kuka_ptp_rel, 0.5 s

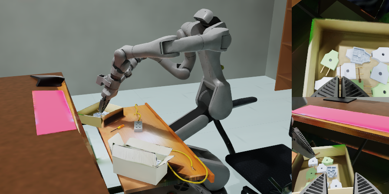R joints -87 -11 28 -143 -14 -60 66, 493 -264 168, 76 41 -50, 47 -88 0, 45. L joints -21 16 104 -75 -107 51 15, 598 -88 78, 29 -31 -91, -75 -66 -1, 4. Camera 962 1689 818, -32 -88 -34, -94 34 0

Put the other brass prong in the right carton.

R: GRIP(46.6)
L: PTP_REL {A1 5.03, A2 -0.24, A3 -1.98, A4 1.63, A5 6.45, A6 -1.39, A7 -1.88}
L: GRIP(3.2)
